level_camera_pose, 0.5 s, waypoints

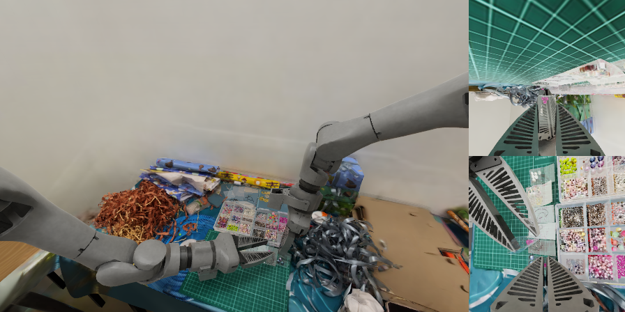R 158 594 352, -21 96 -20, 27 26 93, 5. L 101 562 340, 91 29 28, -30 0 95, 33. Base. Camera 622, 0 54 84, 100 0 0
R539649338479596480527526593005 L525641335591529528470500595033 B500500500

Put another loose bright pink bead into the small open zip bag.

R539647338479596480527526593000 L525641335591530529469500595029
